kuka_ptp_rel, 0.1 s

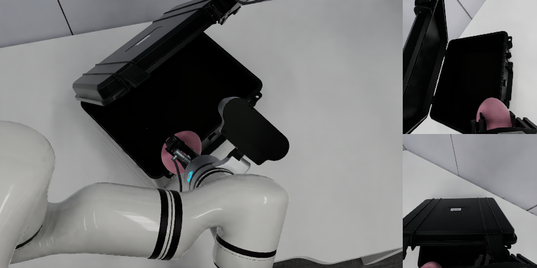R joints 86 97 -89 -26 47 83 -12, 531 -84 299, 27 17 -95, 55 -83 0, 22. L joints -85 -117 159 79 -34 -85 -62, 377 9 158, 60 9 -80, -57 -65 -50, 42. Camera 106 38 824, 41 -8 -91, -19 -98 0

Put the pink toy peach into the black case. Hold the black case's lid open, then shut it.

R: GRIP(11.1)
L: PTP_REL {A1 0.40, A2 0.90, A3 0.39, A4 0.11, A5 0.03, A6 1.01, A7 0.99}
L: GRIP(29.8)
